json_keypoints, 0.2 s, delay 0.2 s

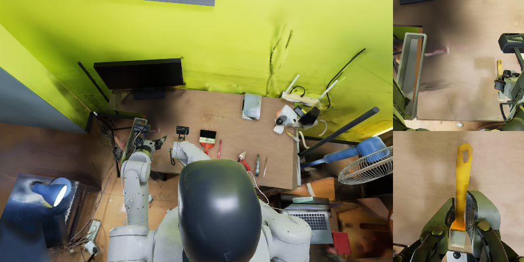R 447 100 54, 32 6 -95, -11 -99 -9, 11. L 458 233 284, 81 -14 -57, -16 -99 2, 121. Camera 79 26 1359, 34 0 -94, -4 -100 -1
{"right": {"points": [409.0, 93.5, 167.9, 448.6, 115.7, 55.7, 445.3, 84.7, 52.8]}, "left": {"points": [360.6, 249.6, 352.7, 446.4, 163.3, 285.4, 468.8, 302.1, 282.8]}}

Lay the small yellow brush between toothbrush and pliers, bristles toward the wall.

{"right": {"points": [404.5, 61.6, 168.3, 438.7, 86.4, 55.5, 441.6, 66.7, 53.8]}, "left": {"points": [360.6, 249.4, 352.7, 446.3, 163.0, 285.4, 468.8, 301.8, 282.8]}}
